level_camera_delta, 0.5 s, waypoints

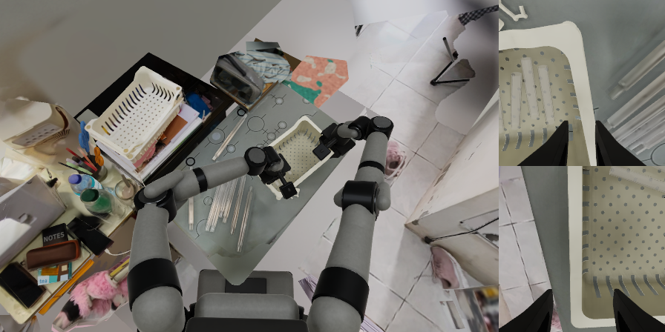R 285 1008 478, -18 98 -6, -65 -7 76, 43. L 85 1034 386, -4 100 -3, -86 -5 -52, 19. Camera 1154, 1 92 39, 100 -2 0

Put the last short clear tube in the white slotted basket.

done
